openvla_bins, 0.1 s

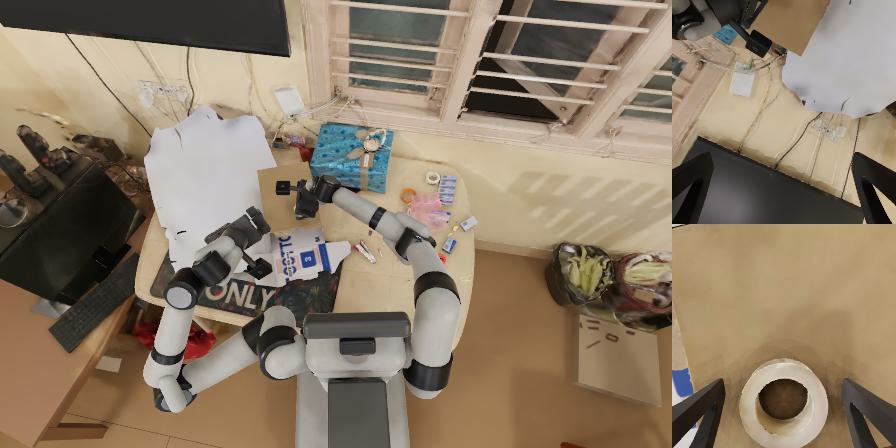R -120 -54 1284, -42 42 81, 2 -88 47, 75. L -219 -2 911, -1 -39 92, -83 51 20, 89. Camera 1267, -2 -47 -88

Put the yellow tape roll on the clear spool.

129 126 124 128 128 128 215 128 128 128 128 128 128 253
